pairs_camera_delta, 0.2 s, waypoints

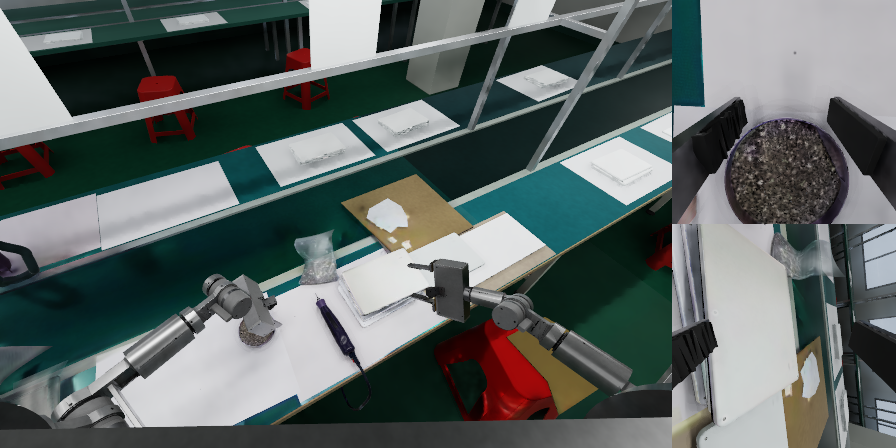R 243 178 999, -71 -8 70, -14 -96 -25, 96. L -199 293 1023, 32 48 82, 46 68 -58, 61. Base. Camera 1017, 2 -66 -75

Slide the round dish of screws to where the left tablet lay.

R: position x=+0 y=+0 z=+1 rotation rx=+0.0 ry=+0.0 rz=-0.1 | L: position x=+0 y=+3 z=+3 rotation rx=+0.0 ry=+0.3 rz=-0.6 grip=+9 | base forward=+0 left=+0 turn_left=+0.1
